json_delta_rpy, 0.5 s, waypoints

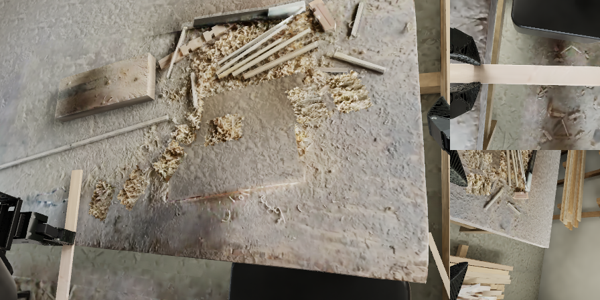R 374 -321 217, 77 26 -59, 31 -95 -2, 95. L 118 484 24, -14 12 -98, -13 98 14, 25. Camera 140 -213 715, 26 40 -88, 11 -92 -38

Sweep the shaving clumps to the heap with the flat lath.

{"left": {"position": {"x": 0.4, "y": 1.2, "z": -5.7}, "rotation": {"roll": 0.2, "pitch": 0.0, "yaw": -0.1}, "grip": 0.00}}
